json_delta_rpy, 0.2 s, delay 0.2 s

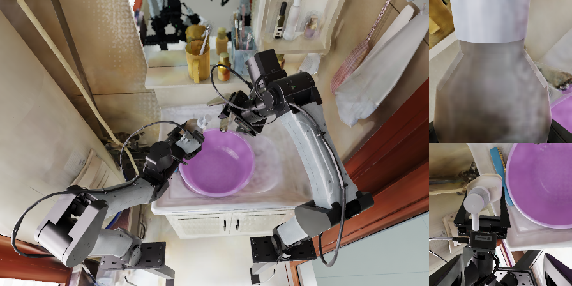R 275 -85 357, 35 49 -80, -33 -74 -59, 61. L 356 34 215, 88 -48 -7, -43 -70 -57, 65. Camera -134 -32 870, 55 -1 -83, -5 -100 -2

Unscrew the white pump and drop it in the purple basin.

{"right": {"position": {"x": 0.7, "y": 3.3, "z": 2.2}, "rotation": {"roll": 1.6, "pitch": 0.5, "yaw": -0.4}, "grip": 0.61}, "left": {"position": {"x": -4.7, "y": -1.6, "z": 0.4}, "rotation": {"roll": 1.7, "pitch": 0.1, "yaw": -0.5}, "grip": 0.24}}
